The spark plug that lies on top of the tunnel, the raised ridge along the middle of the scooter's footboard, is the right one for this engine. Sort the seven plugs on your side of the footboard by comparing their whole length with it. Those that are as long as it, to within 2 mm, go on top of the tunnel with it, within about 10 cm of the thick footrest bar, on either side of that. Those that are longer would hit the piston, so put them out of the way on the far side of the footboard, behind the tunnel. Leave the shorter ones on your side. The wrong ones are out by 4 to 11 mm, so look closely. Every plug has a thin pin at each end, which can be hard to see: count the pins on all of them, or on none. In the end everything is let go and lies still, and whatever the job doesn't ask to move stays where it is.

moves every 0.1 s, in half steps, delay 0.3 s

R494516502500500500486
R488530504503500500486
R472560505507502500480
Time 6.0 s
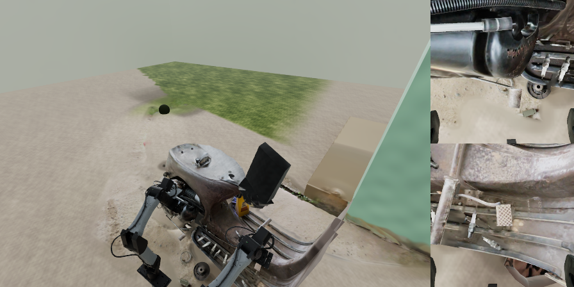C531 R553745389526588540584500446098 L440743465528587540583500444098

R456576507513502498486
R443598506516504501480
R440610509520508503486
R441620510519510506482
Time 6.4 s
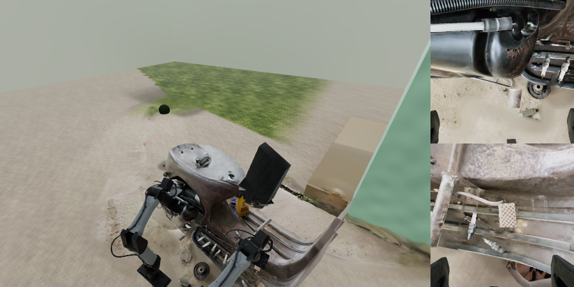C531 R550755391525587542585501447072 L440743465528587540583500444098

R443622509520510508488
R453624514517512507494
R460624516516512506500
R475612520509510506500
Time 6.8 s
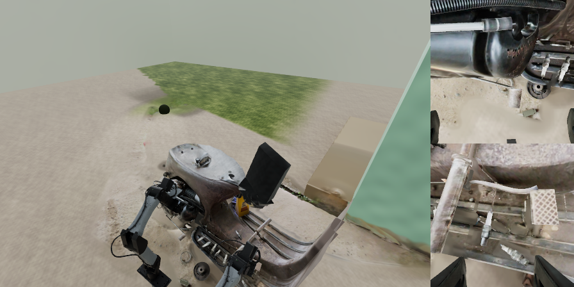C531 R540777394525582552585508448047 L440743465528587540583500444098

R492598520505510506500
R504570519502510503500
R505554514500506503500
R503526508
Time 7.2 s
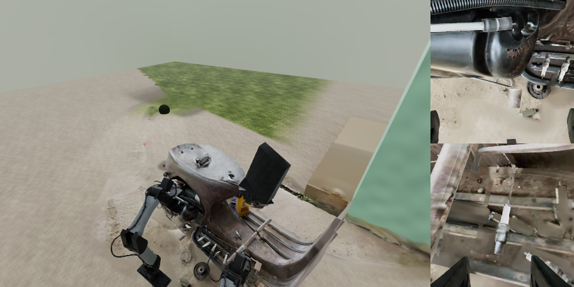C531 R535797398524577558583514447047 L440743465528587540583500444098

R503508505
R502498503
R503496505
R503496505
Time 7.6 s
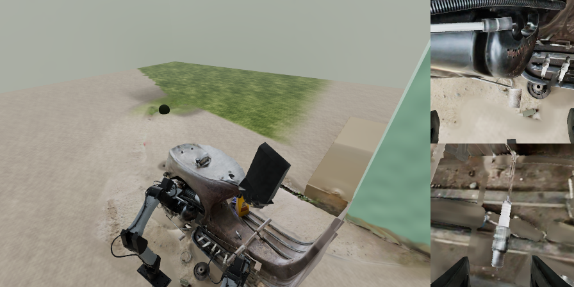C531 R535804399524579557582515445047 L440743465528587540583500444098

R502496503
R501496502
hold
hold
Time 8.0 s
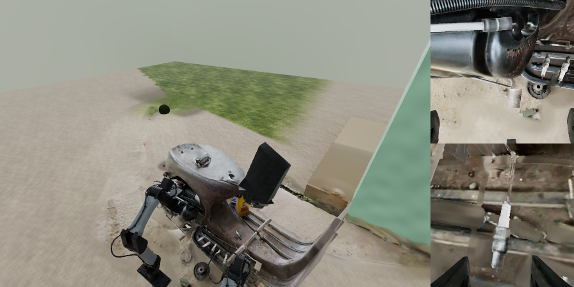C531 R535804400524578557582515445047 L440743465528587540583500444098

hold
hold
hold
hold
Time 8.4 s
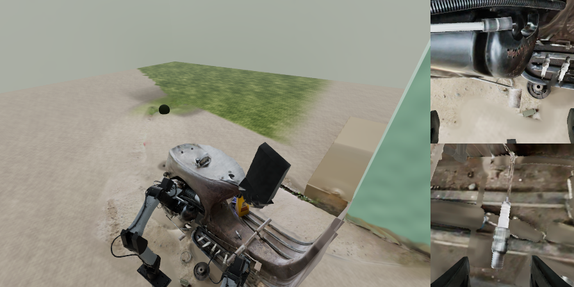C531 R535804400525578557582515444047 L440743465528587540583500444098

R504512509
R507524517500502497500
R508550519
R506568515492502503500
R507564510492502503500
R503554505492500503500
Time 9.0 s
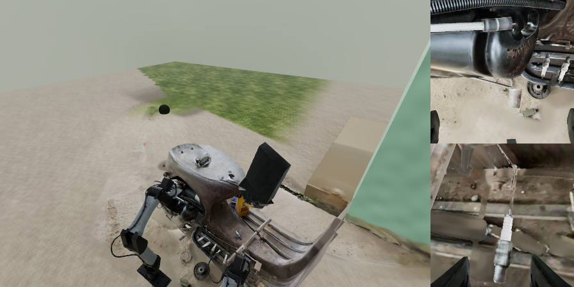C531 R537805404527575560582514445047 L439743465528587540583500444098

R500538500494500505500
R499530498495500503500
R499520498
R497516495
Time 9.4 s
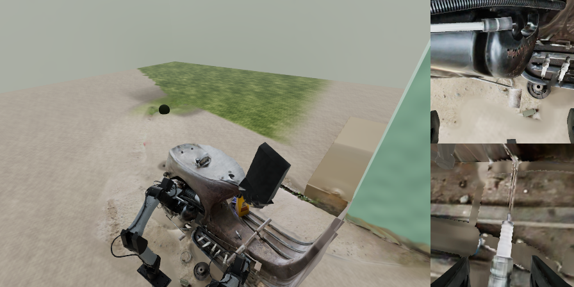C531 R538813406527577558582514444047 L439743465528587540583500444098

R498512494
R498510494
R497510495
R497510495
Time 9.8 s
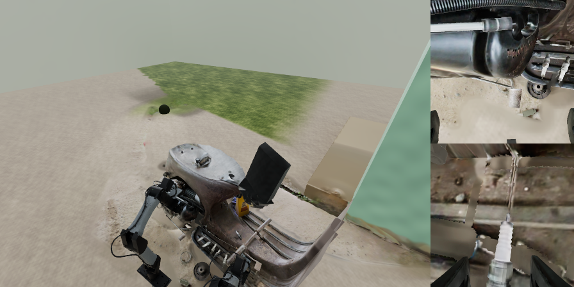C531 R538814407527577558582514444047 L439743465528587540583500444098

R497510495
R498506497
hold
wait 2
R500500500500500500461
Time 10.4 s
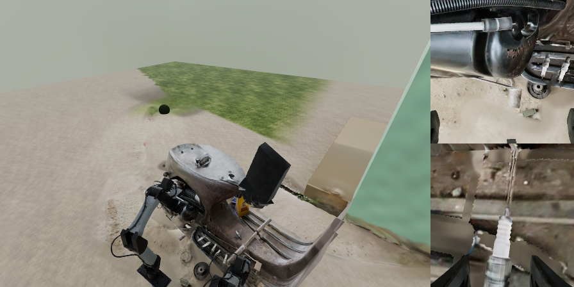C531 R538815406526578557582514444047 L439743465528587540583500444098

R500500500500500500461
R500500500500500500482
R500500500500500500486
R500500500500500500486
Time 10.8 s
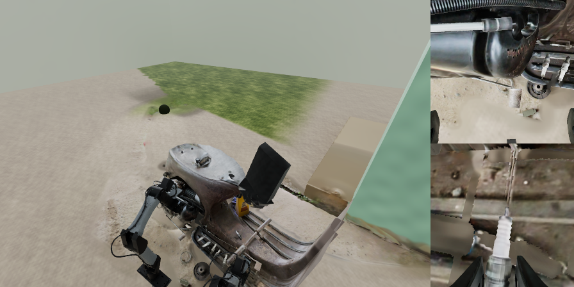C531 R538815406526578557582514444022 L439743465528587540583500444098

R500500500500500500487
R506488505
R511474509
R514450502
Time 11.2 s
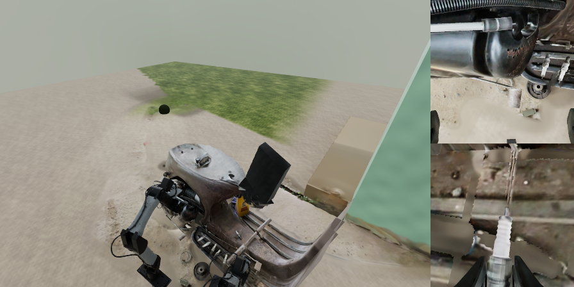C531 R538816406526578557582514444022 L439743465528587540583500444098

R515426497
R518416502508500494490
R520412515514496492490
R517434520514496492490
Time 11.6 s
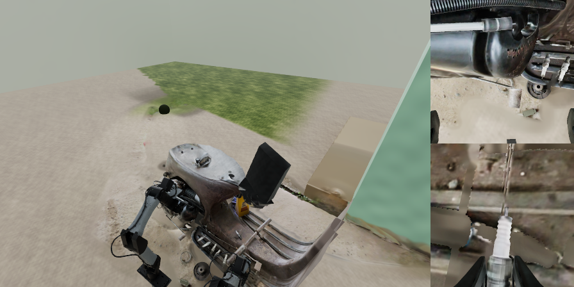C531 R537815402524582551580513442022 L439743465528587540583500444098

R514452519513494493490
R510462520510494493490
R511462519508496494490
R511462519508496494490
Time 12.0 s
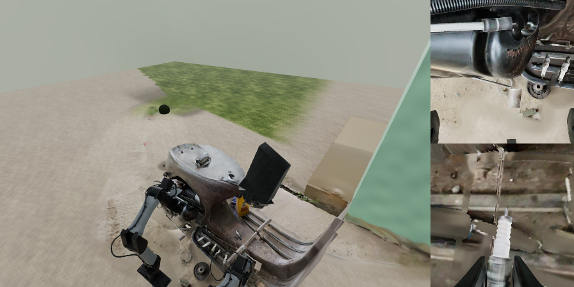C531 R539808401525581553580514441022 L439743465528587540583500444098

R510462520510496493490
R510468517510496493490
R505482511505498497490
R503492505
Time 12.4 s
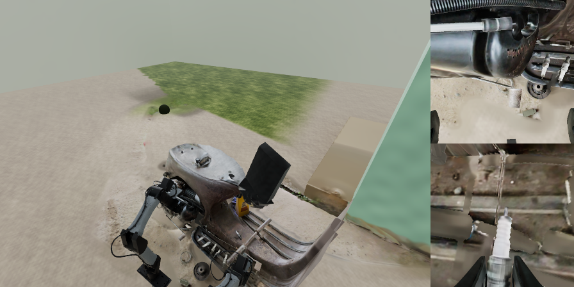C531 R539806403526580555581513443022 L439743465528587540583500444098

R502496503
hold
hold
R490484497
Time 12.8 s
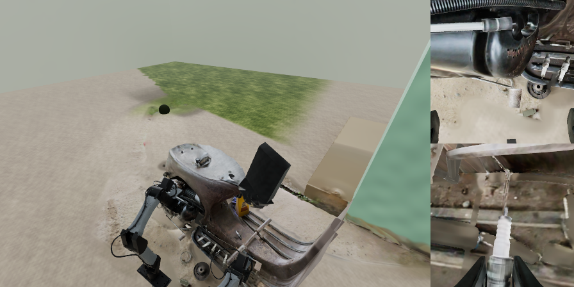C531 R540804404526578557582513444022 L439743465528587540583500444098

R480468492
R472434498502504499490
R466410507502506496490
R497406527504510495490
R529416541503514493490
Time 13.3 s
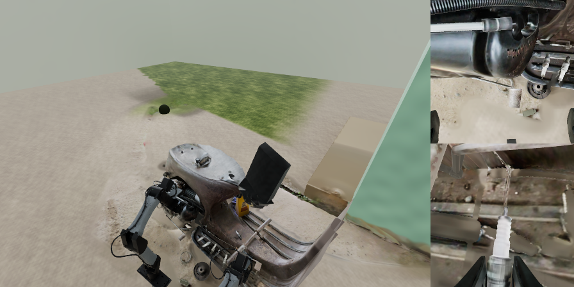C531 R537800402524579556582514445022 L439743465528587540583500444098

R575446557497516495490
R603472569492516496490
R626496572489514495490
R630506574491510494490
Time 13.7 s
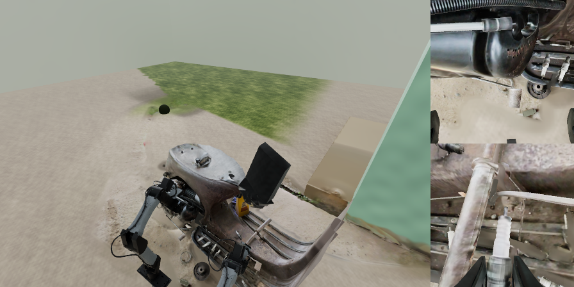C531 R538783410527577558582514444022 L439743465528587540583500444098

R631516576493508493490
R631522576493506493490
R630532574493506493490
R631536573493506493490
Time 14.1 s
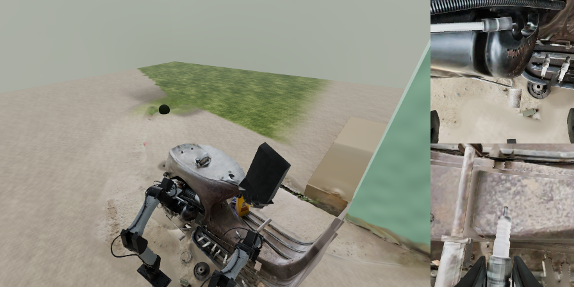C531 R561782423534578552576509436022 L439743465528587540583500444098

R631544569494506495490
R631550566494508495490
R628564561492508496490
R625576558490506497490
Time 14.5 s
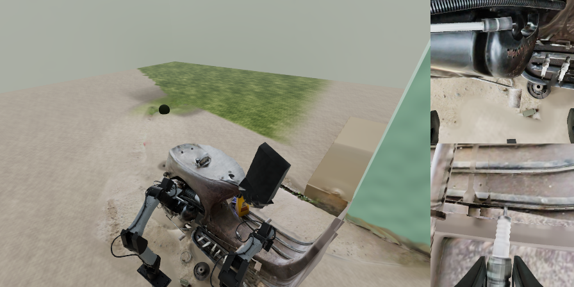C531 R584786437539578549574505433022 L439743465528587540583500444098

R607596546489506498490
R593610537490506500490
R556612519490504500490
R528608505493504500490
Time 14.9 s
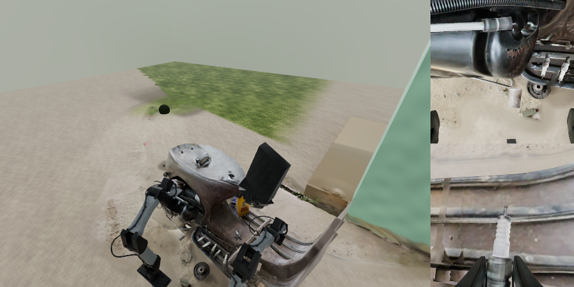C531 R606794448543577547572503430022 L439743465528587540583500444098

R510586497493502500490
R500576490491502501490
R494578485489502505490
R490582480487504507490
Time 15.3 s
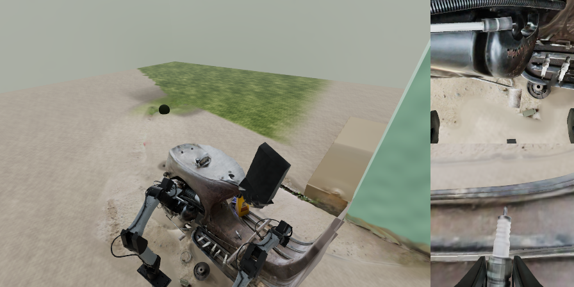C531 R614806453545576547571502430021 L439743465528587540583500444098

R489576478487504507490
R489570478487504507490
R490562480487504507490
R490562480487504507490
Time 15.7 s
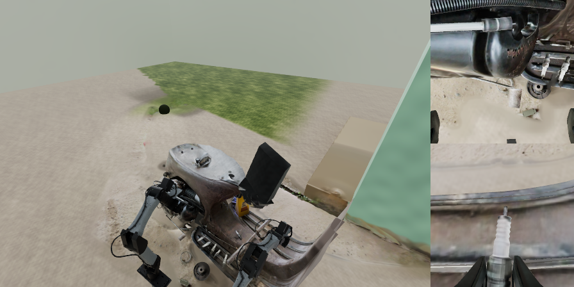C531 R615808453545575548571502430021 L439743465528587540583500444098

R490562480487504507490
R490562480487504507490
R490552483489504505490
R495532489494502505490
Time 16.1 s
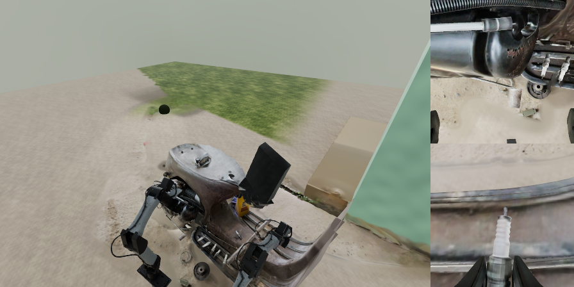C531 R614810453545576547571502430021 L439743465528587540583500444098

R499510496
R498508497
R498508497
R498508497
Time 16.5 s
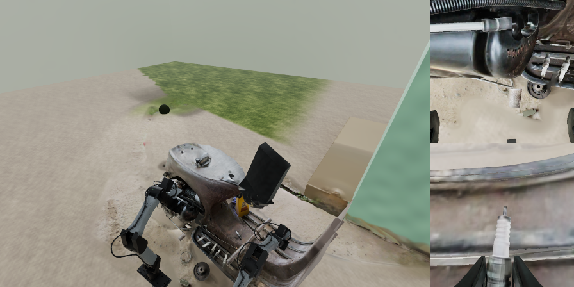C531 R614815451544578544571500429021 L439743465528588540583500444098

R498508497
R498508497
R498508497
R498508497
R498508497
R498508497
R498506497
R498506497
R498506497
R499506498
R499506498
R499506498
R499506498
R499506498
R499506498
R499504498
R499504498
R499504498
R499504498
R499504498500500500519
R499504498500500500519
R500502500500500500513
R506498495
R506498495
R506498495
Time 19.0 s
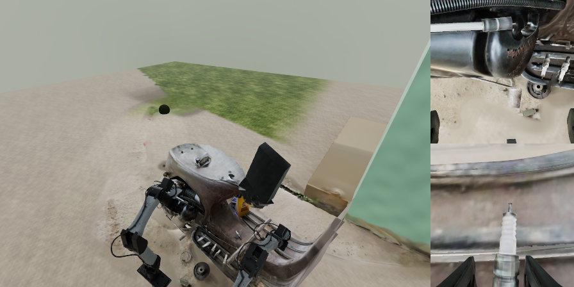C531 R613816452543579544571501430038 L439743465528588540583500444098

R515480504
R524462513
R521420509502502496514
R515382504507502493514
R500356483511502487507
